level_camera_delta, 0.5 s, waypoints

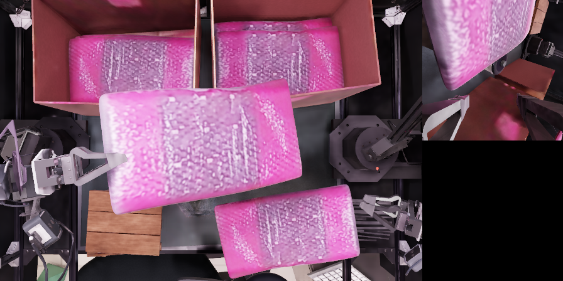R 374 693 -136, -83 53 19, -56 -82 -12, 54. L -144 464 -18, 94 30 15, 31 -95 -3, 31. Camera 921, 0 100 2, 100 0 0

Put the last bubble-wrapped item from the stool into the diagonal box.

R543560465488477543501 L563463601496493496469
